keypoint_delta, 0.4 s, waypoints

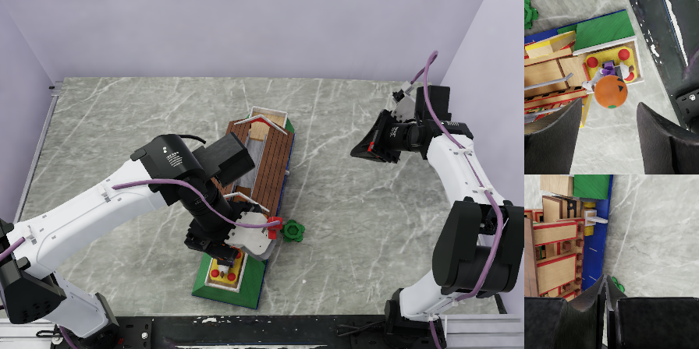R 236 799 561, -53 68 51, 77 63 -4, 0. L -46 738 307, 39 90 -20, -46 0 -89, 51. Camera 974, 3 85 52, 100 -3 0

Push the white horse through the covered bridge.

R462542560438442469428452472 L513468446528510543535469543
